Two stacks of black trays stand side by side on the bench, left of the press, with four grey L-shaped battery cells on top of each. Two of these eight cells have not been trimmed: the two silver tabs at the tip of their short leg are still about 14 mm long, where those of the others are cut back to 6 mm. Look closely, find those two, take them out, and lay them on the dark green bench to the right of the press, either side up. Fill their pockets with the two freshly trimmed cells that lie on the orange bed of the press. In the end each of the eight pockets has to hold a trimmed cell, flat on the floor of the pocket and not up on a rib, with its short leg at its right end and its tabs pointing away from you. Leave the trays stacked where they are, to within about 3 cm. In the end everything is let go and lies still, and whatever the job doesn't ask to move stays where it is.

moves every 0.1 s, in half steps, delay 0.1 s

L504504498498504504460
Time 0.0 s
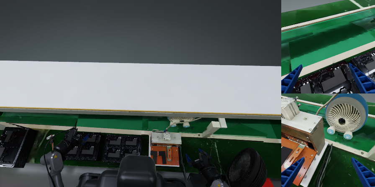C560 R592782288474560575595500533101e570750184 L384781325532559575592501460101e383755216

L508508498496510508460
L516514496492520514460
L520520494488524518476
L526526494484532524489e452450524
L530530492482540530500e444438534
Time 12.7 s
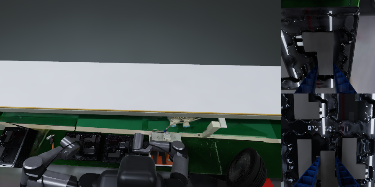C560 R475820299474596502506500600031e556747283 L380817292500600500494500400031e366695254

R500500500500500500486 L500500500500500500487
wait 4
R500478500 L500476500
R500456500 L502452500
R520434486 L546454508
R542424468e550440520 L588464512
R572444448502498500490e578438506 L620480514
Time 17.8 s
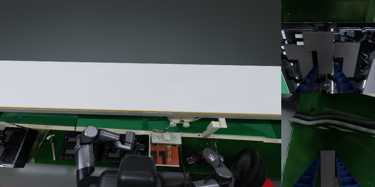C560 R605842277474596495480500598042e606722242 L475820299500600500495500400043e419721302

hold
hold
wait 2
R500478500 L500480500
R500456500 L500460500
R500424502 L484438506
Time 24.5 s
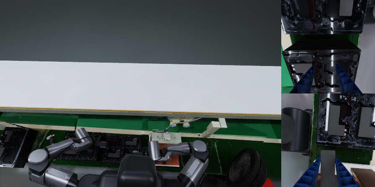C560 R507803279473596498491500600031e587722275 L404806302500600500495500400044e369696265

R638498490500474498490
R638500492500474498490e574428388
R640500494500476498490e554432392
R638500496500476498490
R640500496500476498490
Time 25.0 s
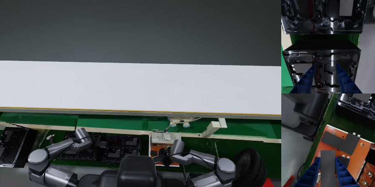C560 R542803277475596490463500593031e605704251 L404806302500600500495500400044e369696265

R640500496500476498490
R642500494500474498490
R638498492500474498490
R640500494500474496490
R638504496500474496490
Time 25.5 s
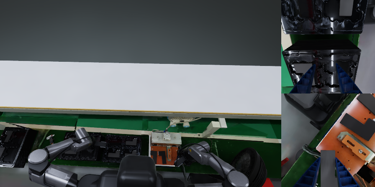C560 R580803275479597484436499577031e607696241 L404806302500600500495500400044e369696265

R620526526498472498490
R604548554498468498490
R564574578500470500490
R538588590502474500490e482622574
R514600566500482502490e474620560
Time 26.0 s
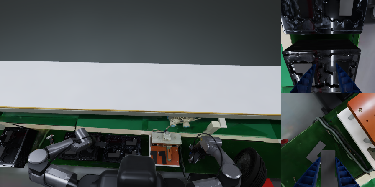C560 R601816289486597479418501557031e605707248 L404806302500600500495500400044e369696265

R504608536500494502490
R502586510
R498560502
R502528498
R500508498
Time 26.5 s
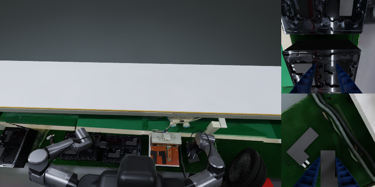C560 R601835293486597478416500555031e600726257 L404806302500600500495500400044e369696265

hold
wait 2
R498514500
R498528500
R498530498
R500526498
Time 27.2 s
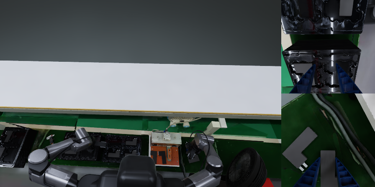C560 R601839294486597479416500555031e598729258 L404806302500600500495500400044e369696265

R500518498
R500514498
R500508498
R500504498
R500502500500500500514
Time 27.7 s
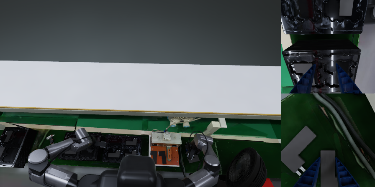C560 R601842294486597479416500555031e597732259 L404806302500600500495500400044e369696265

R500502500500502500513
R498500500500500500510
hold
hold
hold
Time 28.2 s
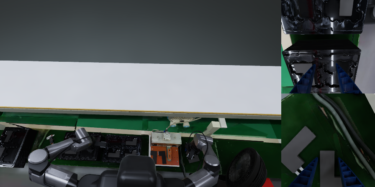C560 R601842294486597479416500555043e597730259 L404806302500600500495500400044e369696265

hold
R500478500
R500456500
R500422498
R496398498
R484386482500494502500
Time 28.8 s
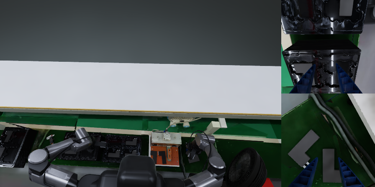C560 R601828292486597478417501555043e602720254 L404806302500600500495500400044e369696265

R470386464500490502500
R450400444500484500500
R436414434502480500500
R410442444502478500500
R394462458500478500500
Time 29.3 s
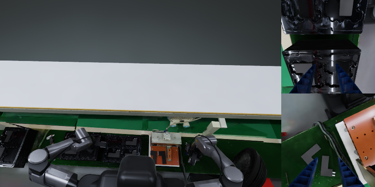C560 R584804278490597476410501543043e607703245 L404806302500600500495500400044e369696265

R374480478500476502500
R372492492500476502500
R366496498500476504500e490570550
R368496498502478502500e480580562
R364500494502480504500
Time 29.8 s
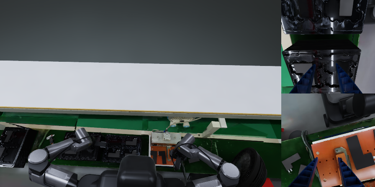C560 R551803276494597475403501526043e602712255 L404806302500600500495500400044e369696265

R366498494500478502500
R376498496500478502500
R384500496500478502500
R422512496500486502500e444520566
R454524500502492502500e462498544
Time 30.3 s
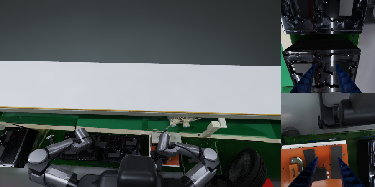C560 R525804274496596474401499512043e592725271 L404806302500600500495500400044e369696265

R486516504
R496504500
hold
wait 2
R500514500
R502526498
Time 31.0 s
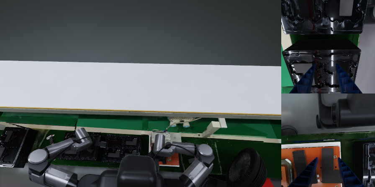C560 R524807275497597475401500511043e588725275 L404806302500600500495500400044e369696265

R502528494
R500524496e492484514
R498518498e490474520
R506512502
R504506502
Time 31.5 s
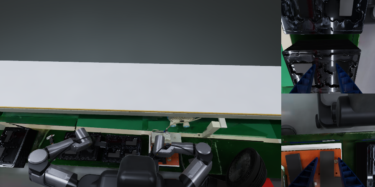C560 R524812274497597474401499511043e587724277 L404806302500600500495500400044e369696265

hold
R500500500500498500473e494484512
R500500500500498500473e494484512
R502500502500500498485
R500500500498500500486
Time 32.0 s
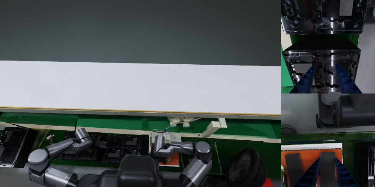C560 R524812274497597475401500510031e586722278 L404806302500600500495500400044e369696265

R498500498500500500486
R500500500500500500486
hold
hold
hold
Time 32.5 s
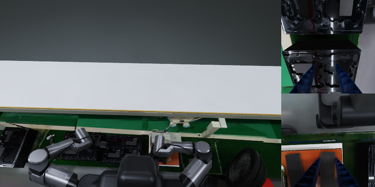C560 R524812274497597474401500510031e586721278 L404806302500600500495500400044e369696265

hold
R498476500
R498454500
R474454514502520500490
R450466524502542500490
R434482528502550502490e470488528
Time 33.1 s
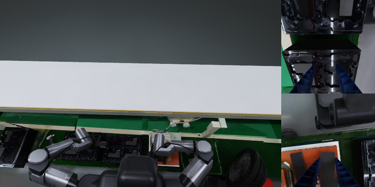C560 R519805276494597475404501527031e585719280 L404806302500600500495500400044e369696265

R428492530502554502490e464494530
R430500532500554500490
R428502532500554500490
R428506534500556500490
R428508536502554502490
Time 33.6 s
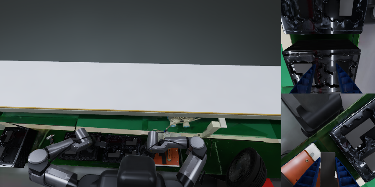C560 R501804284482597482431501573031e576721286 L404806302500600500495500400044e369696265

R430510536502554502490
R432512534500556500490
R432512536500556500490
R432512536500556502490
R436514532500552502490
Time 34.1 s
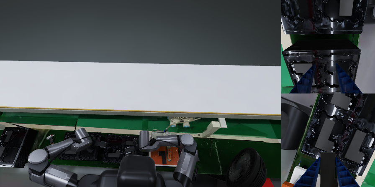C560 R482808295475597496484500599031e563728291 L404806302500600500495500400044e369696265

R440514530500546500490
R458522520500532500490
R474532512500518500490
R490524502500508500490
R496508498
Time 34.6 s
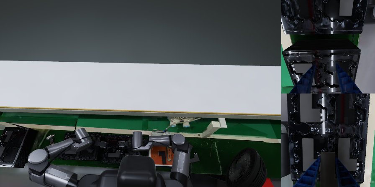C560 R474813300474597502506500600031e555732292 L404806302500600500495500400044e369696265

hold
hold
R496514498500498500490
R492528498498494500490
R494530498
R498526498
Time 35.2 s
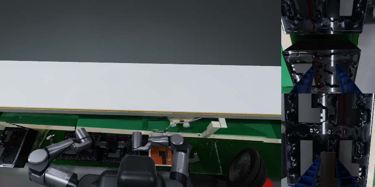C560 R473817300474597500503500600031e554734291 L404806302500600500495500400044e369696265

R500518498
R502514498
R500508500
R500504500
R498502500502500500514
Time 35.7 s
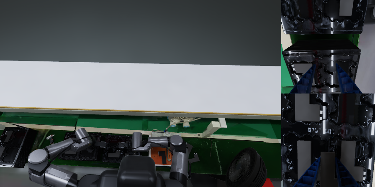C560 R473820300474597501503500600032e553736290 L404806302500600500495500400044e369696265

R498502500502500500513
R498500496500500500510
hold
hold
hold
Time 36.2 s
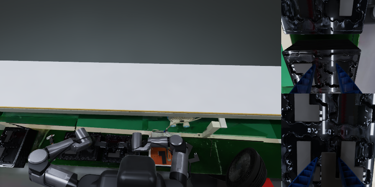C560 R473820299474597501503500600043e554735291 L404806302500600500495500400044e369696265

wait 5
R500478500
R500456500
R518438494500486502500
R538430484500472502500
R562452474502458500500 L516500500
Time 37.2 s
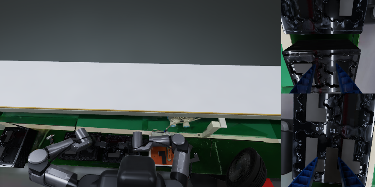C560 R477809296474597497493501600043e559731291 L404806302500600500495500400044e370697266

R574474466502448500500 L532500498
R582488458500446500500 L566500498
R582488458500446500500 L590500500
R584490460500446500500 L618498500
R586490464500446500500 L630498498
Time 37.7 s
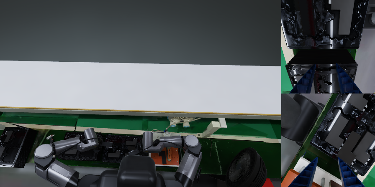C560 R497804286478597486443499582043e575722286 L421806301499600500497500400044e376702276

R588492470498448498500 L636500498e568558580
R590494472498448498500 L636500498e580560578
R592494478500446500500 L638502496
R594496480500446500500 L636502498
R594498480500448498500 L624516500
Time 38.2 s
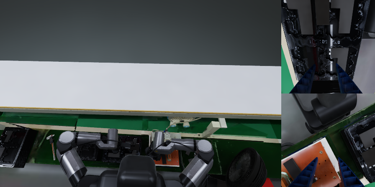C560 R520802279488597477409499541043e588714278 L456807299499600500496500400044e397715294

R592498480500448498500 L612530498
R586498482498450498500 L578536498
R580498482498456498500 L550536498e558508516
R556512488500470500500 L520522498e532488510
R536524492500484500500 L504504500
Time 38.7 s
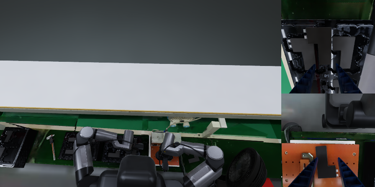C560 R541803275500597474400500500043e596709270 L474815299500600500495500400044e415721302

R516518494498494500500
R506506498
hold
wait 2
R500516500500498500500 L504514502
R500530498 L506528502
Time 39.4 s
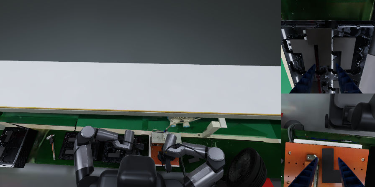C560 R543806274501597474400500496043e597710268 L475815299500600500495500400044e417720302

R500530494 L502530500
R500526496 L500526498
R500518500 L500518498
R500512500 L500514498e506496502
R500508500 L500508500e504492502
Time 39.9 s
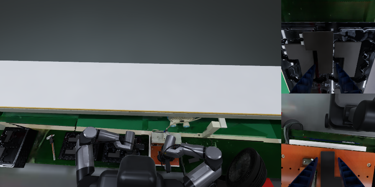C560 R543812274501596474400500496043e596713269 L475821299500600500495500400044e418723302

R500504500
R500502500502500500473e498490504 L500500502500502500473
R500500502502500500473e498488504 L500502500500502500473
R502498502500500500485 L500500500500500500485
R500498502500500500486 L500500500500500500487
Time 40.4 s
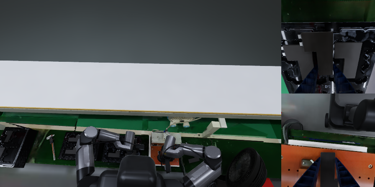C560 R542812273501597474400500496031e595712270 L475821299500600500494500400031e419722302

R500500500500500500486 L500500500500500500487
R500500500500500500486 L500500500500500500487
hold
hold
hold
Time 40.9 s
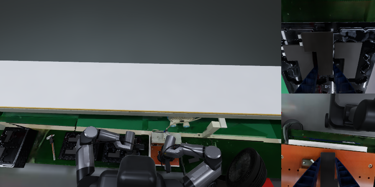C560 R543812273501597474400500496031e595712270 L475821299500600500494500400031e418722302

hold
R498478500 L500480500
R498456500 L500460500
R470456510502520500490 L486436502
R440464516502538500490 L468424502
R418480516502546502490 L428452500
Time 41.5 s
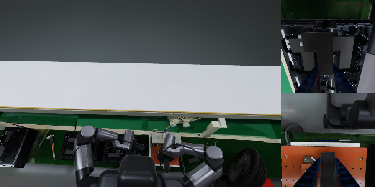C560 R535804275496596474401501517031e593711272 L469809299500600500494500400031e409715300

R410492518502552502490 L394484496
R408498516500552502490 L376500488
R410498518500552500490 L378498486
R410498518502554500490 L378498488
R410498520502552502490 L376500488
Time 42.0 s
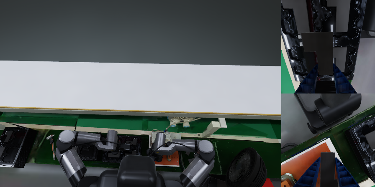C560 R514804279485597479420501560031e584715281 L442807297500600500493500400031e388707288

R410500520500552502490 L376500488
R410502524502554500490 L376498488e424472402
R414506528502554502490 L376498488e436472400
R418510534500552502490e444544520 L380500486
R424516544500552500490e442546518 L378500488
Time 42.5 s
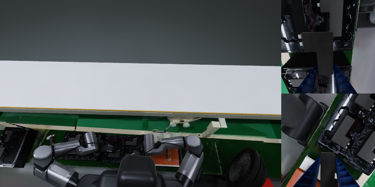C560 R490805287476597491466500594031e569724289 L407807295500600500492500400031e370697265

R426520546500554502490 L376500488
R434524548500550500490 L384506488
R442524546500546500490 L394514490
R460530532500532500490 L424518490
R476536518500518500490 L444518492
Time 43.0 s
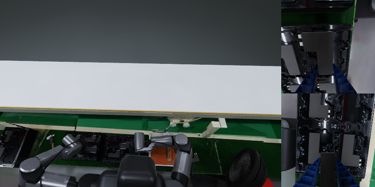C560 R476811298474597501503500600031e558731291 L383809293500600500494500400031e366692253

R490524506500508500490 L474512496
R498508500 L490504498
hold
hold
R494508504 L502510498500502498490
R488514506500498500490 L500522498
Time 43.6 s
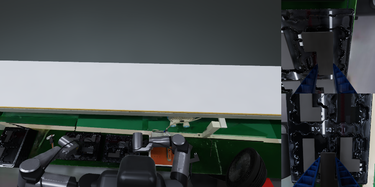C560 R474814299474597502507500600031e555734291 L380811293500600501493501400031e366692253

R492518504 L498524496
R496518502 L498522496
R500520500 L500516498
R500520498 L500512498
R500516498 L500506500
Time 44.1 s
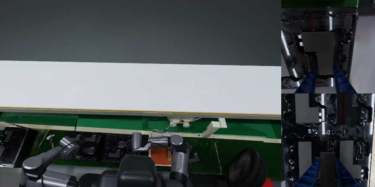C560 R473819299474597502506500600031e553736290 L381816292501600500493500400031e366695255

R500512500
R500508500 L498502500500500502514
R500504500 L498502500500500502515
R500502500500500500514 L500500498498502500510
R500502498500500500513 L500502496
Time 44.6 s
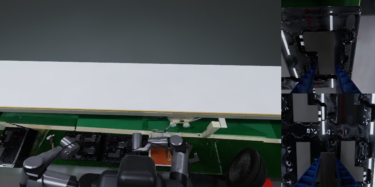C560 R473820299474597502506500600034e553737290 L380817292500600500493500400044e366695255

R500502498500500500509
hold
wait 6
R500478500 L500478500
R500456500 L502454500
R520434490500494500500 L546454510
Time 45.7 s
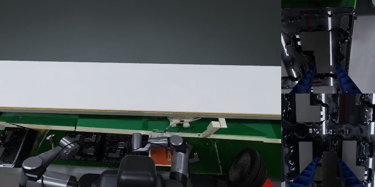C560 R473817299474597501506500600042e556735290 L380813291500600499493499400044e366695256

R540426472500490500500 L590466516
R570444452502484500500 L624480518
R592464436502480500500 L630490518
R612482438500480498500 L636494516
R618488448500478498500 L634494516
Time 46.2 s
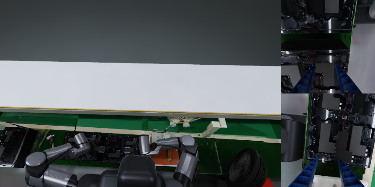C560 R495804285474597497488499599042e576724283 L412808294500600499495499400044e372700267

R624492460498480500500 L636494516504502498500e540566582
R626494470498482500500 L634494516e554574582
R630496478500482498500 L636496512
R628496480500482498500e582444394 L636496514
R612498482498486498500e562452404 L636494518
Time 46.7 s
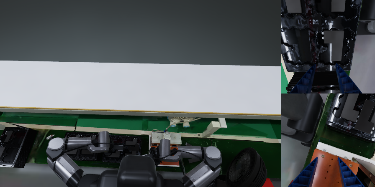C560 R523802278475596492468499595042e597713267 L443808296500600500495500400044e386714286

R596498484498490498500 L636494516
R566498492 L622510514
R546500498500498498500 L610528514
R522500498 L576536510e586508530
R508500500 L548534506e562494520
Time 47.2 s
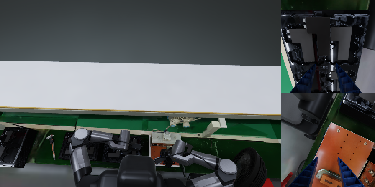C560 R538802276476597490462500593042e605704253 L472813298501600500494500400044e409723299

L518518508
L506504504
L502498504
L502498504
L502498504
L502498504
L502498502
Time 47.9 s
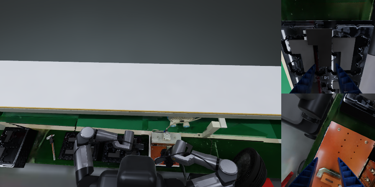C560 R538802276476597490463500593042e605704252 L474815299500600500494500400044e416723301

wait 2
L504512500500502500500
L506524500500504500500
L500528498
L498526498e510500502
L498520498e512494504
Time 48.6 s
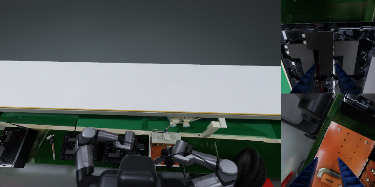C560 R538802276476597490463500593042e605704252 L475820299501600500492500400044e417724301

L496512500
L498506500
L500504500
L500502498498500500474
L498502498498500500474
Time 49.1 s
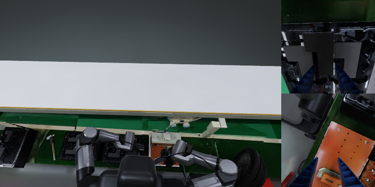C560 R538802276476597490463500593042e605704252 L475821299501600500492500400033e418724302

L498502498500500500485
L500502498500500500488
L498502498500500502488
L498502498500500502488
hold
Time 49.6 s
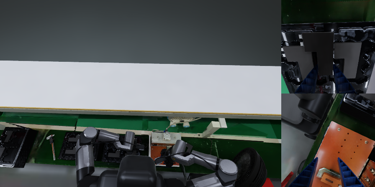C560 R538802276476597490463500593042e605704252 L475821299500600500492501400031e417723302

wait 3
L496478500
L492456502
L456456520
L416470532
L388486538
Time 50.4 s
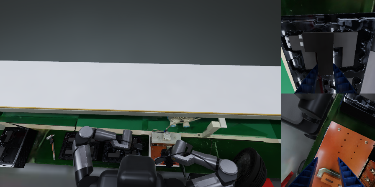C560 R538802276476597490463500593042e605704252 L466814302500600501491501400031e409718300

L380494536498496500490
L384504534
L392510532
L420516522
L444520516e466510474
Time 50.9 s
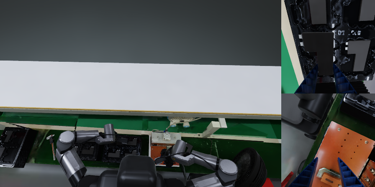C560 R538802276476597490463500593042e605704252 L439815311500600500492500400031e390712291

L474512506e482512484
L490502502
hold
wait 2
L500510502
L500520500
